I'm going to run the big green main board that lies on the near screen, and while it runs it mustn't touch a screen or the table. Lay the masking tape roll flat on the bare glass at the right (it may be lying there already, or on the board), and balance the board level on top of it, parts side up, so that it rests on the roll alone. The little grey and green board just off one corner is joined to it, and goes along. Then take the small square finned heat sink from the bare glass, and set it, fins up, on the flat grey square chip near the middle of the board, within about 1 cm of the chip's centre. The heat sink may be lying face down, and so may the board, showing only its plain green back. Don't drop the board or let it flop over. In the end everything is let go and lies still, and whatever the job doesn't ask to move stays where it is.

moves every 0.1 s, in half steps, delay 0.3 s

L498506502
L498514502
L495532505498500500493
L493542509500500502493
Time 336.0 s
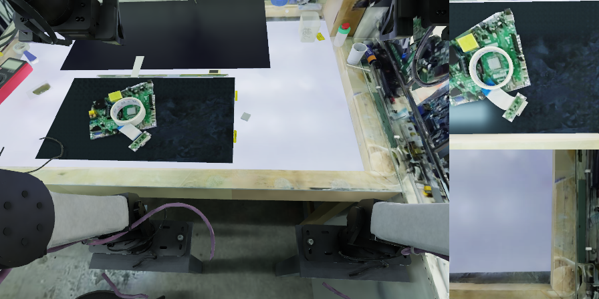C561 R573565339502588547600499497090 L441564343504589545600499494090

L488556515502500502487
L484564518503500504491
L484544518505500505495
L481544524507500505488
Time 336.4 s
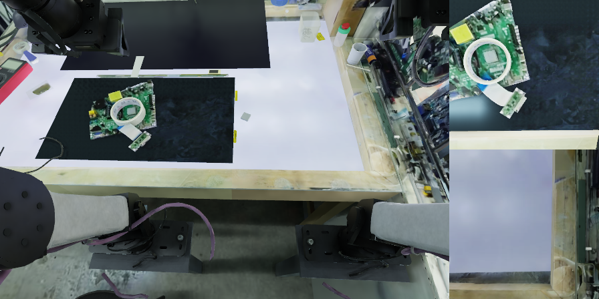C561 R573565339502588547600499497090 L441572343505591540600497494080

L478548527509502505488
L477560523505500505494
L479566523505502505488
L478566529505502505488
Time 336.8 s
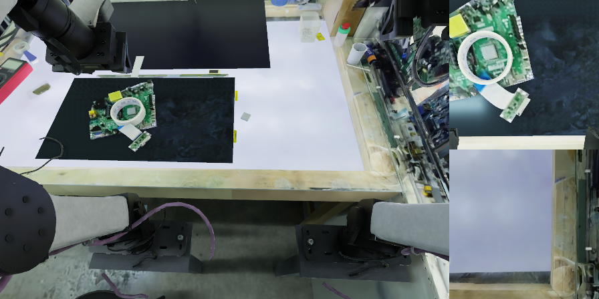C561 R573565339502588547600499497090 L439583344504592539600498494064

L478566529505502505494
L478564529503500504491
L480556528505500505491
L481548526505500505495
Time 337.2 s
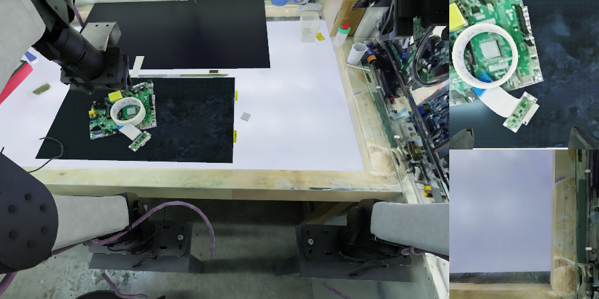C561 R573565339502588547600499497090 L437597346504593537600499494051

L483534522505500505500
L483528520503500504494
L486524516503502504494
L486524512
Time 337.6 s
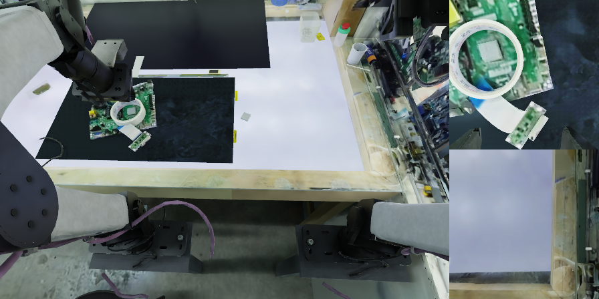C561 R573565339502588547600499497090 L435604348503593536600499494044

L489524509
L489522509
L491516507
L491516507
